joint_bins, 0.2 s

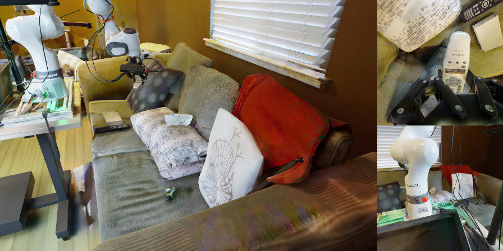R joints -52 31 46 -149 -4 175 -68, 460 59 -67, 13 35 -93, -87 48 6, 48. Camera 194 -1394 424, 33 81 -48, 92 -38 0

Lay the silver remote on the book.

136 131 123 124 125 132 126 24
